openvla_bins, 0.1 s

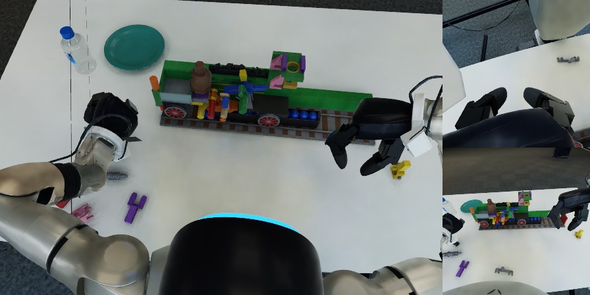R 222 30 536, -17 79 59, -95 -30 13, 25, tips -15 63 132, -15 96 129, -51 38 63. L -255 -67 706, -60 -18 78, 67 -65 36, 37, tips 6 57 127, 7 101 134, 43 37 57. Camera 699, 0 -44 -90

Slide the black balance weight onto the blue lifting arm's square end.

128 128 128 128 128 128 81 128 128 128 128 128 128 128 128 128 124 128 128 128 127 124 114 128 128 128 128 128 128 128 128 128
